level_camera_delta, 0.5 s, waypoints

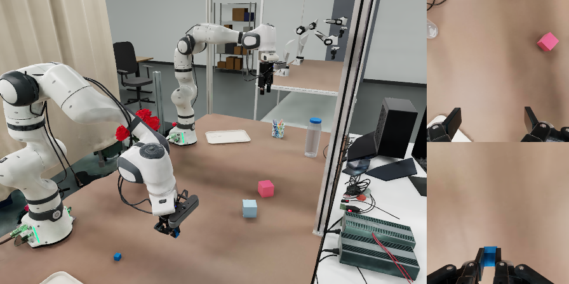R -133 697 788, 11 98 17, -59 20 -78, 19. L 287 414 1568, 2 100 -9, -54 -7 -84, 84. Camera 862, 0 41 91, 100 0 0

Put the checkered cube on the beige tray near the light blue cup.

R519457552522496487481 L453543453470521490499
